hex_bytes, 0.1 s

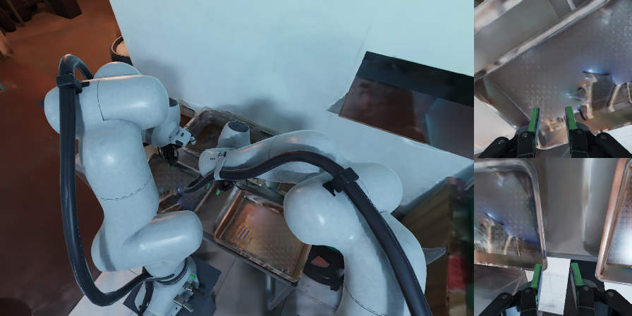R -93 892 520, -29 95 -10, 86 21 -47, 38. L -312 927 676, -20 98 -6, 55 6 -83, 35. Camera 1066, 0 80 60, 100 0 0

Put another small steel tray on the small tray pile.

8157C783F8027F07FB92F7B37878187C47ED79E9D3
